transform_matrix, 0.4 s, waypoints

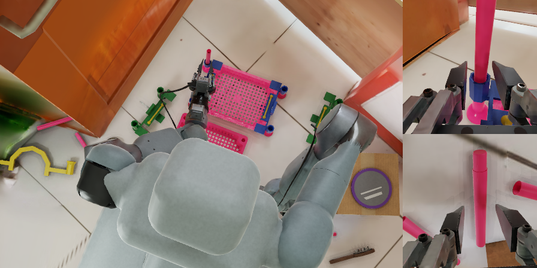R 141 -298 27, 3 -35 -94, 100 7 0, 37. L 497 170 96, 95 21 -23, 21 -98 0, 27. Camera 1 -3 1792, 15 6 -99, 37 -93 0
right matrix: -0.070 0.997 0.026 0.141 0.933 0.074 -0.353 -0.298 -0.354 0.000 -0.935 0.027; gripper: 0.037
left matrix: 0.225 0.212 0.951 0.497 0.051 -0.977 0.206 0.170 0.973 0.002 -0.231 0.096; gripper: 0.027

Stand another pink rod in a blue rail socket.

right matrix: -0.076 0.997 0.028 0.141 0.933 0.081 -0.350 -0.300 -0.351 0.000 -0.936 0.014
left matrix: 0.224 0.212 0.951 0.497 0.051 -0.977 0.206 0.170 0.973 0.003 -0.230 0.096; gripper: 0.028
